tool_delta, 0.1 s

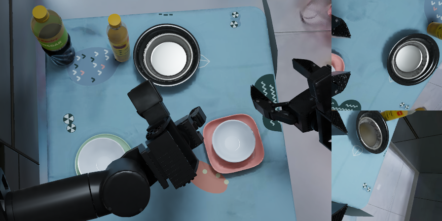R 216 986 340, -46 54 71, 84 0 54, 72. L 39 1025 245, 12 88 46, 84 -34 43, 22. Camera 1158, 0 97 25, 100 0 0

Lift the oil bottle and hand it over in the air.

R500500500500500500501 L534496495498509512505
